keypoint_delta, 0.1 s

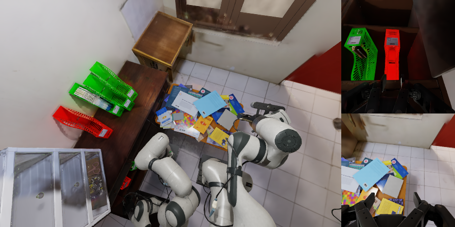R 350 729 187, 16 87 46, 96 -2 -29, 89. L -566 1136 -397, -77 58 25, -34 -4 -94, 38. Camera 1128, -14 95 29, 99 15 0

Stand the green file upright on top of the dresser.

L515510518503505501496499494
